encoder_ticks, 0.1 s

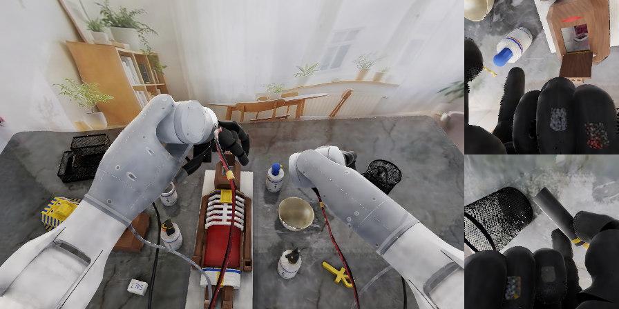R joints -51 -63 41 -71 -85 41 65, 544 -307 71, -5 -3 -100, -63 78 1, 12, tips -6 -141 211, 2 -151 192, -6 -114 116, 1 -118 100, 4 -112 83. L joints 46 -84 -56 -69 46 11 -53, 545 -46 183, -43 -66 -62, 84 -5 -54, 33, tips -18 146 197, -8 180 189, -14 134 98, -5 130 90, 3 129 80. Camera 98 -12 714, 66 -1 -75, -1 -100 0
1469,1328,2512,1241,1085,2509,2791,12,-6,-141,211,2,-151,192,-6,-114,116,1,-118,100,4,-112,83,2569,1094,1415,1267,2571,2179,1451,33,-18,146,197,-8,180,189,-14,134,98,-5,130,90,3,129,80

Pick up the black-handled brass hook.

1483,1343,2541,1202,1122,2493,2847,0,-6,-141,211,2,-151,193,-6,-114,116,1,-118,100,4,-112,83,2627,1151,1433,1145,2589,2127,1481,34,-18,146,197,-8,180,189,-13,134,98,-5,130,90,3,129,80
